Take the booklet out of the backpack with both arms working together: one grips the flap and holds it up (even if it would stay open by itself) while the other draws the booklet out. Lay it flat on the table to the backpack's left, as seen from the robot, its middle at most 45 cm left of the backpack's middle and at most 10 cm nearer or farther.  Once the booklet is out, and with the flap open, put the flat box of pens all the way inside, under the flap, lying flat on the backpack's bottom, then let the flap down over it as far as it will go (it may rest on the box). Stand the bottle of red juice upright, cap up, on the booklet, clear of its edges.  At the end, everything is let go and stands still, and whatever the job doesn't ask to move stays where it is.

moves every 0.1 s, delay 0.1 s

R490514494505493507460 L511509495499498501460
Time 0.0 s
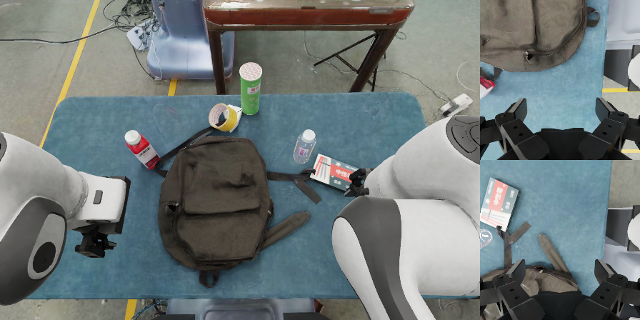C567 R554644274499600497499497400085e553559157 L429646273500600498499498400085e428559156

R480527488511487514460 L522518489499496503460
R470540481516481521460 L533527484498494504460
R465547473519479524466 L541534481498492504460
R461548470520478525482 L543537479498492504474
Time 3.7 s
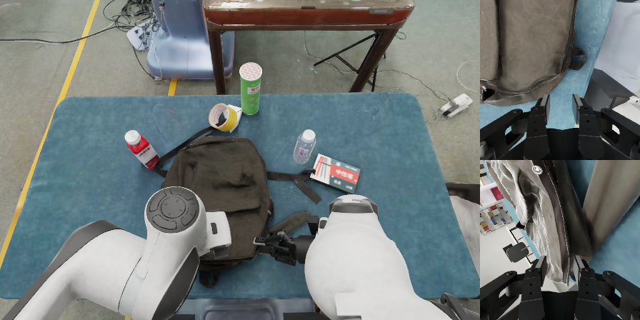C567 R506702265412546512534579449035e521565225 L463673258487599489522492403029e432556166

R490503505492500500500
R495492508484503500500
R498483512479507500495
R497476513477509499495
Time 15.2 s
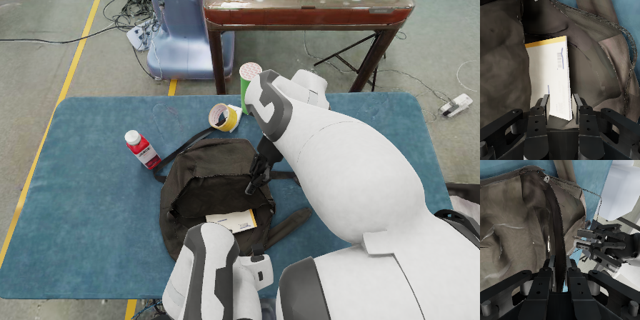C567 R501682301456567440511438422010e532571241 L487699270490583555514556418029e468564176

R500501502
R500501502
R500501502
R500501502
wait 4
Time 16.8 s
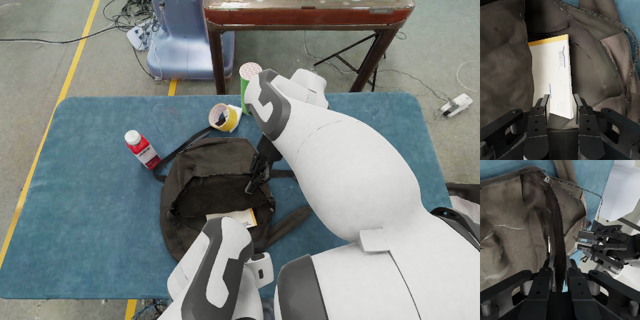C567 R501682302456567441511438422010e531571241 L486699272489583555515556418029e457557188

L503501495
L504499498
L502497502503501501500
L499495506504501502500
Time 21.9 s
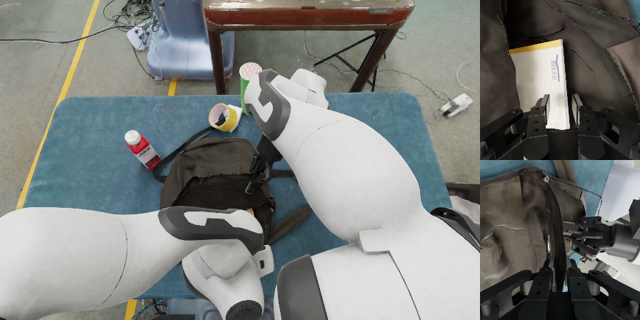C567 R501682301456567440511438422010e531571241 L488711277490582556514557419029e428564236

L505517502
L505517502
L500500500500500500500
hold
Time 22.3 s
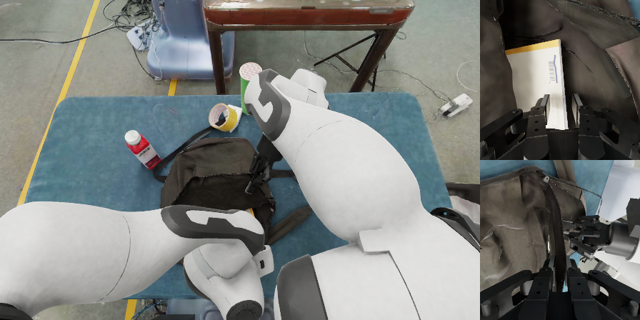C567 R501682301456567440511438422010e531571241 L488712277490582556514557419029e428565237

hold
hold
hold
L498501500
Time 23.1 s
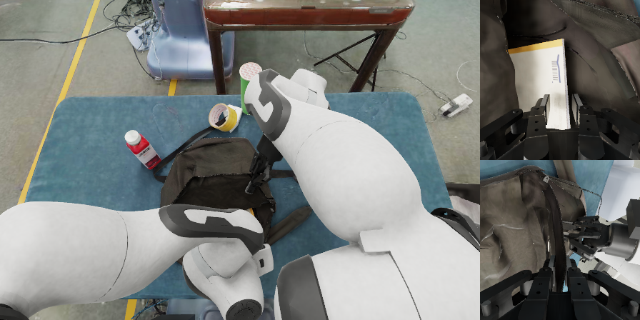C567 R501682301456567440511438422010e531571241 L488711278490582556515557419029e427565237

L499502508
L500502508
L501502508
L501504507
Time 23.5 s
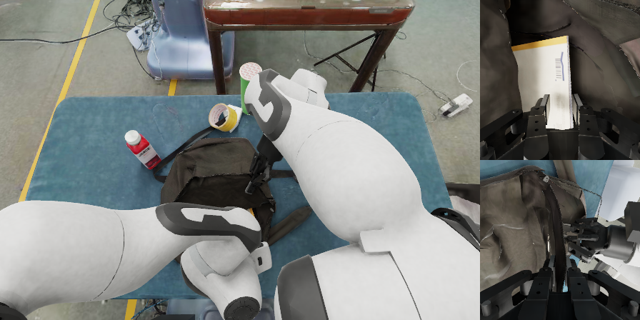C567 R501682301456567440511438422010e531571241 L487711279489582556516557420029e426565237

L502507507
L502507506499502501484
L503508505499501501484
L504506504499501500471
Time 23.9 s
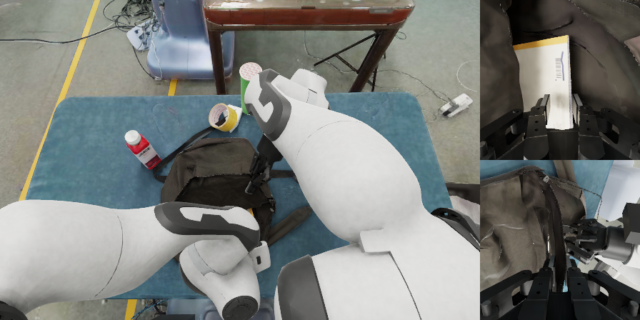C567 R501682301456567440511438422010e531571241 L486712280490582557515558420023e426565237

L505505504499501500484
L505505504499501500483
L505505503499501500484
L505505503
L505505503
L505505503
L505505503
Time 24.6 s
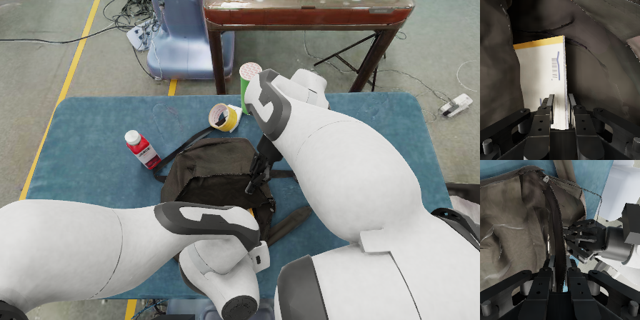C567 R501682301456567440511438422010e531571241 L486712280490581557515558420016e426565238

L505505502
L504505500
L503503500
L503503500
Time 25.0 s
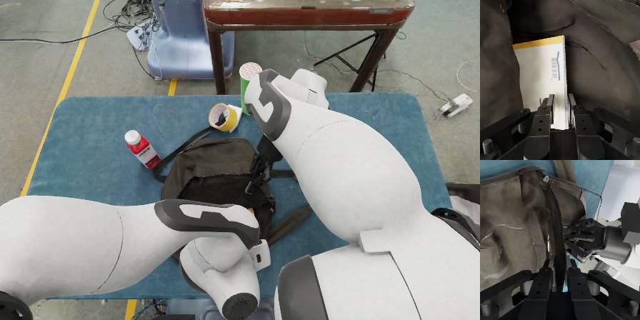C567 R501682301456567440511438422010e531571241 L487712281490582557516558420016e426566239

L503503500
L503497498505501502490
L503492496511501503490
L503489489517501504490
L503487481521502503490
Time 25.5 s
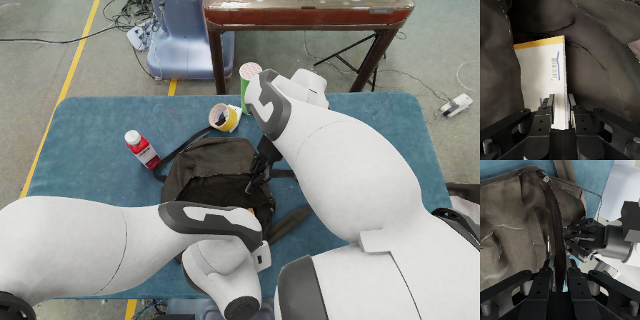C567 R501682302456567441511439422010e531571241 L487712281488579560514561422015e427566239

L501486473522503503485
L498486466520504502487
L493485464518505502488
L490484464517505501489
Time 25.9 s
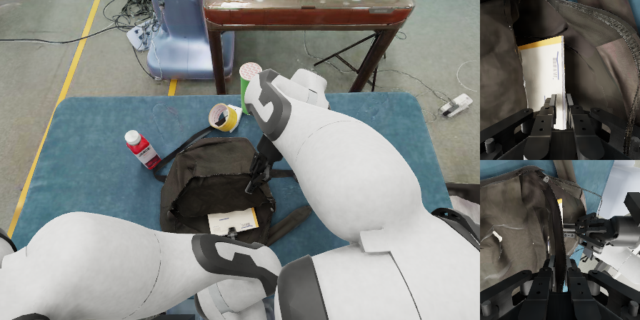C567 R501682302456567441511439422010e531571241 L488709275487566574510575435011e435566238

L487481464516505501489
L486477463515504501490
L485473460515503501490
L484470459515502501491
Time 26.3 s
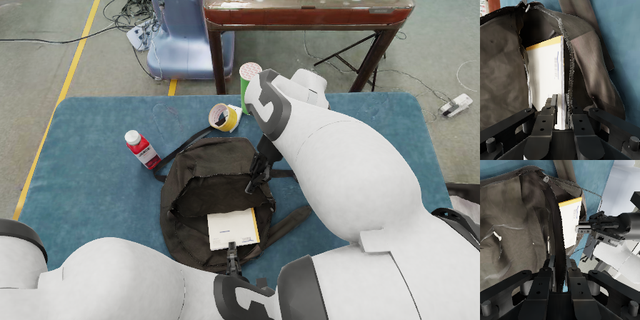C567 R501682302456567441511439422010e531571241 L488706264492556583506583445009e442566236

L485466458514501501491
L486464458514500501492e519478446
L487464463513500501492
L487464470514500501493
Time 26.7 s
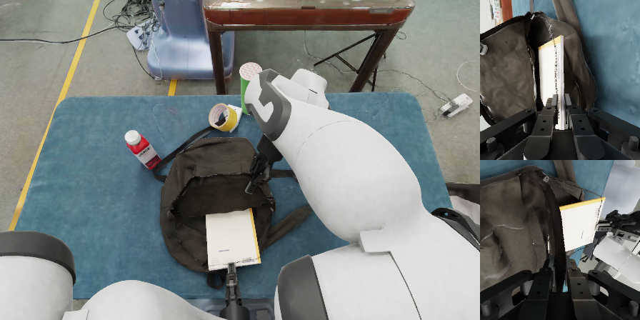C567 R501682302456567441511439422010e531571241 L488701250492550587504587451008e447564231

L487469480513500501493
L486474487511499500493
L485481496509498500494
L484485501508498500494
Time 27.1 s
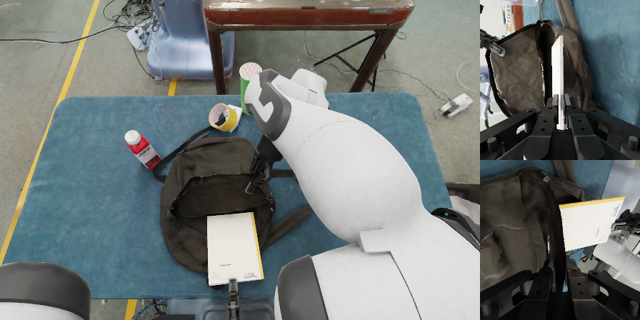C567 R501682301456567441511439422010e531571241 L490695242494544589503590456006e451561224

L483488504507498500494
L483489504507498500494
L483489504507498500494
L483489504507498500494
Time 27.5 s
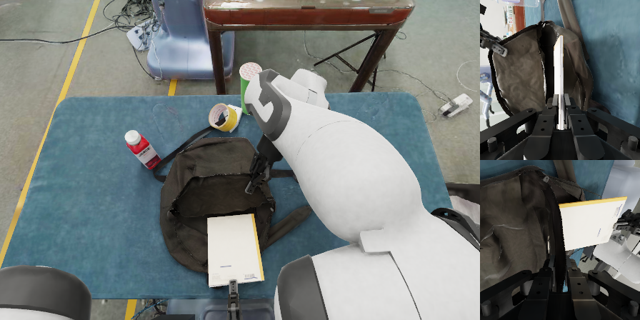C567 R501682301456567441511439422010e531571241 L489694241494544590503590456006e451561223

L485489504506498500494
L490491505505499500494
L495493505504500500494
L500496505
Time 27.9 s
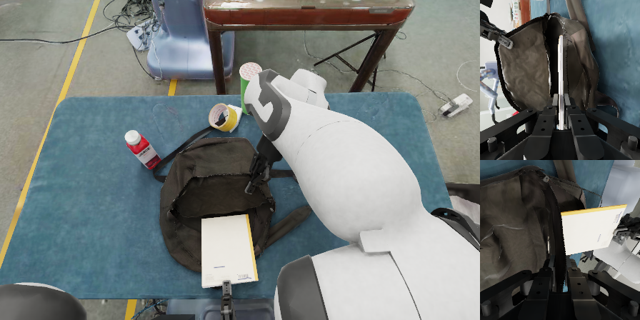C567 R501682301456567441511438422010e531571241 L485692241492540592503592461006e451559219

L503499502
L504501500
L504502498
L503502498
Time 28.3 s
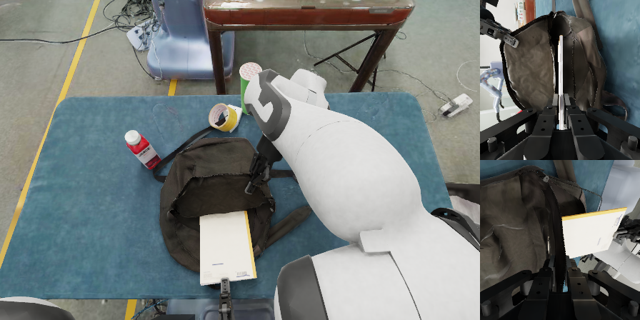C567 R501682301456567440511438422010e531571241 L485691242492537592503593463006e451559217

L503501499
L503501499
L503500500
L503500500
L503500500
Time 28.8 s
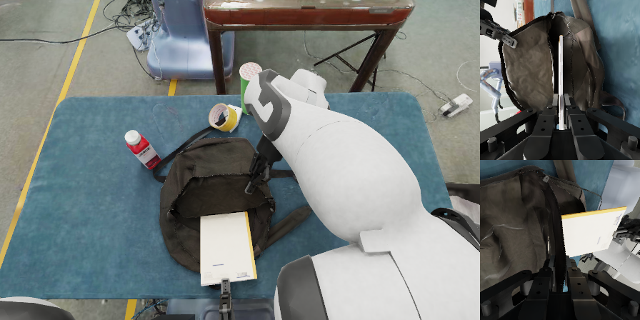C567 R501682301456567440511438422010e531571241 L485691242492538592503592462006e451559217

hold
hold
hold
hold
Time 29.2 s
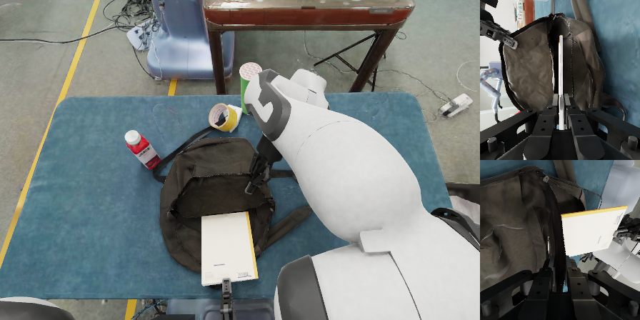C567 R501682301456567440512438422010e531571241 L485691242492538592504592462006e450558217

hold
L490491494501495501494
L480482488503490501494
L466478487504484501494
L457477490505480502494
L447483494504476501494
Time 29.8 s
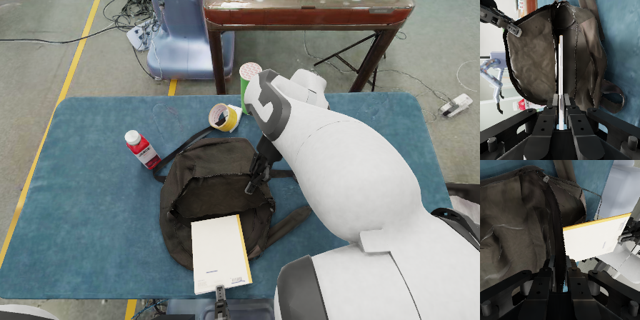C567 R501682301456567440512438422010e531571241 L480687238484536592506593464006e449558215

L440489495503473501494
L438495499502472500494
L438498501501472500494
L443503517501473501494
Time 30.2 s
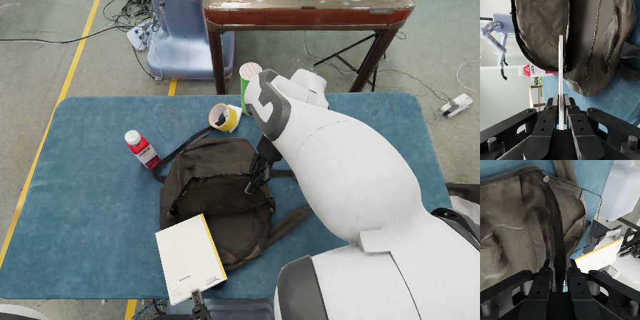C567 R501682301456567440511438422010e531571241 L466684236461533586513595470006e447557216

L448507531502473502494
L450511545503475503494
L455514554504478503494
L456515557504485501494
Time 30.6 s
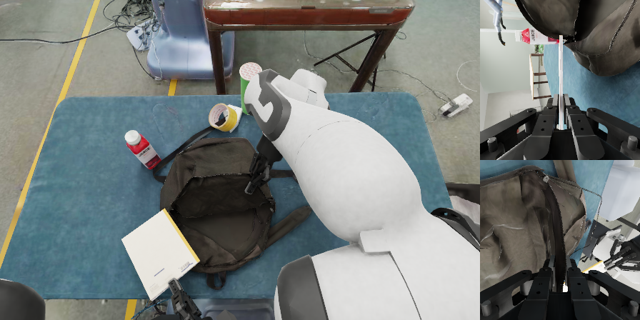C567 R501682301456567440511438422010e531571241 L450686244440530574518595476006e444559222

L456514556503491501494
L454513552503496500494
L450513550
L445514549
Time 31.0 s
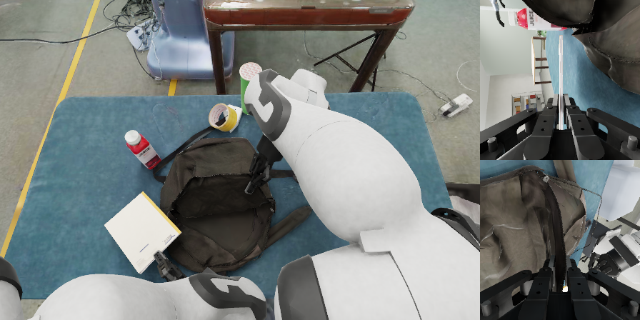C567 R501682301456567440511438422010e531571241 L438691261432528568519596480006e440561228

L441514547501498500494
L440515545
L441516544499497501494
L444518543
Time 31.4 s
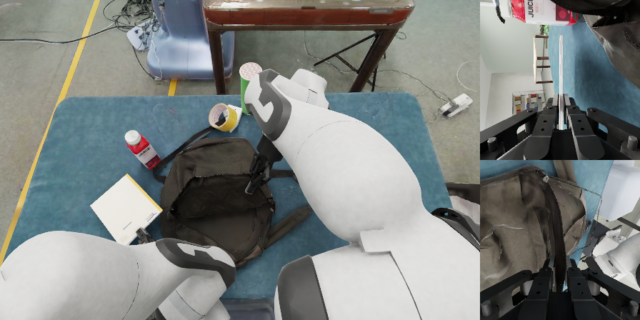C567 R501682301456567440511438422010e531571241 L422694277431526567519597483006e432562233

L447520544498497501494
L458525537495498498494
L468529528493498495494
L482533516490499492494
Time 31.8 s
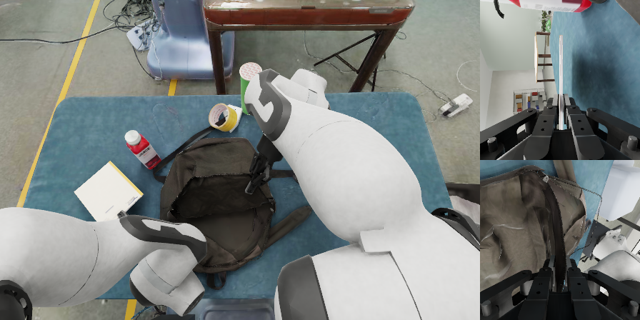C567 R501682301456567440511438422010e531571241 L407697289429526566520597483006e424564236

L491533508488500490494
L496530503488500490494
L497528501489500491494
L496523500491501492494
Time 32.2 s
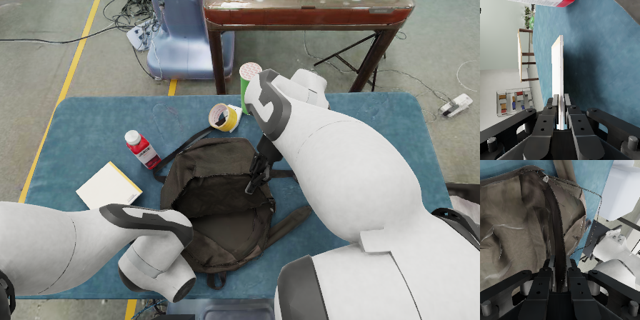C567 R501682301456567440511438422010e531571241 L404704292431538562529593475006e419565236

L495520500492501494494
L494516499494501496493
L495512499495501497493
L495511498496500498493
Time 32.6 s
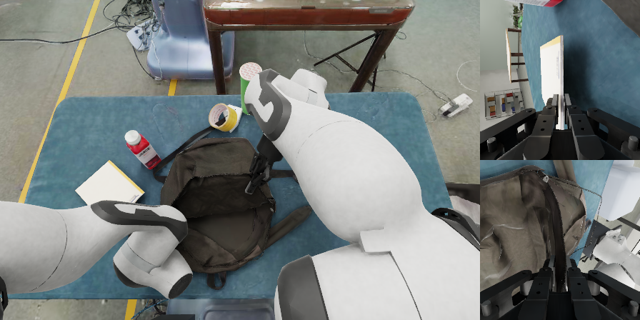C567 R501682301456567440511438422010e531571241 L404707293434544561533590471007e417565236

L495510498496500498493
L495510498496500498493
L495509498496501498493
L495508498497500499493
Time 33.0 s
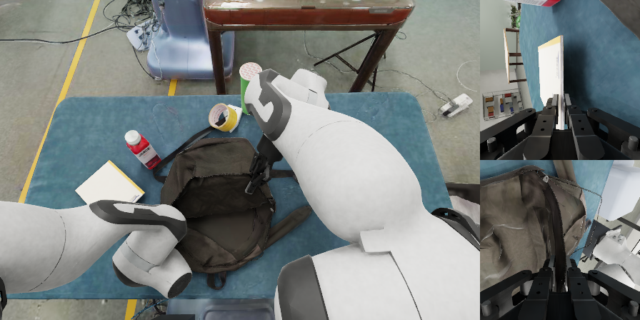C567 R501682301456567440511438422010e531571241 L404708292434545560534589470007e417565236

L496506499
L498504499
L499504499
L500504498
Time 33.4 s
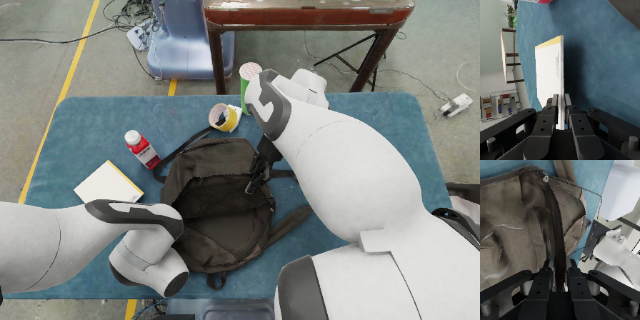C567 R501682301456567440511438422010e531571241 L403709292435547560534589468007e416565236

L500504498
L500503498
L500503499
hold
